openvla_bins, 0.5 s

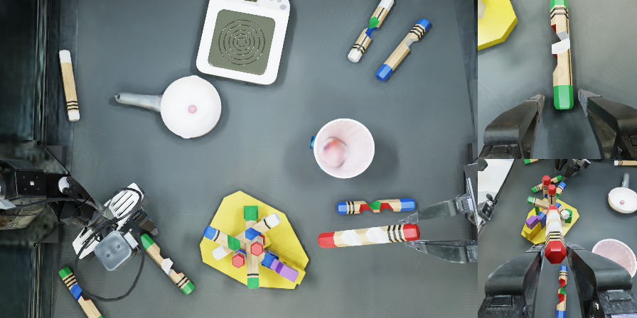R 225 96 587, -81 19 56, -17 -98 8, 22. L -178 154 849, 48 52 71, -72 70 -1, 35. Camera 863, -6 -7 -100

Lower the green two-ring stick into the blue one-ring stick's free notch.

128 128 128 128 128 128 0 129 128 128 127 129 127 148
